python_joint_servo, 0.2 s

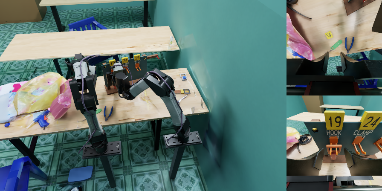R joints 49 121 68 52 36 0, 447 126 164, 98 22 0, 22 -98 0, 74. L joints 11 91 79 -59 7 23, 320 284 159, 34 -6 -94, -22 -97 -1, 42. Camera -539 74 974, 69 -10 -72, -14 -99 0
right.servo_j([0.848, 2.104, 1.190, 0.915, 0.625, -0.004])
right.gripper.move(0.074)
left.servo_j([0.191, 1.589, 1.381, -1.036, 0.122, 0.395])
left.gripper.move(0.042)

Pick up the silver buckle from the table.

right.servo_j([0.895, 2.034, 1.104, 0.957, 0.707, -0.003])
right.gripper.move(0.075)
